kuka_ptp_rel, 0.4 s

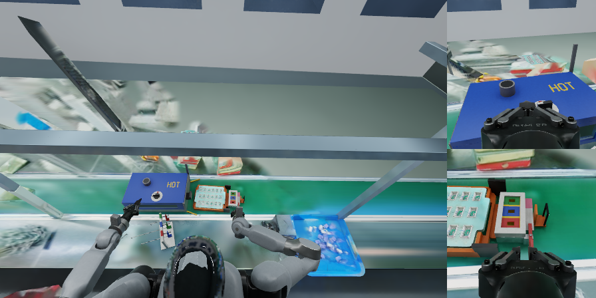R joints -30 42 -48 109 92 -10 63, 486 -182 55, 64 -4 -77, -6 -100 1, 14. L joints -53 32 114 -113 -61 6 5, 469 442 239, 92 -15 -37, -17 -99 -1, 0. Camera -62 -48 1348, 66 -2 -75, 0 -100 3

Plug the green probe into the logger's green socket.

R: PTP_REL {A1 0.14, A2 0.09, A3 0.18, A4 1.67, A5 0.44, A6 -0.14, A7 1.72}
R: GRIP(14.5)
